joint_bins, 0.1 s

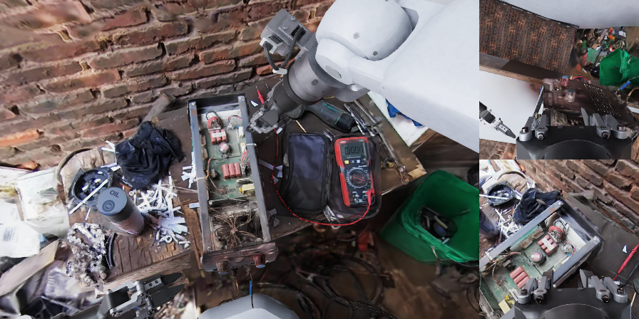R joints -72 -67 41 105 125 -39 -34, 473 -165 268, 32 28 -91, 66 -75 0, 42. L joints 88 -51 -58 -139 -15 -41 67, 236 59 199, 15 -97 -21, -33 15 -93, 45. Camera 171 -37 772, 41 -13 -90, -31 -95 0

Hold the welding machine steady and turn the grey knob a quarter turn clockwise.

128 128 128 129 129 128 129 119 111 133 145 130 134 128 128 129
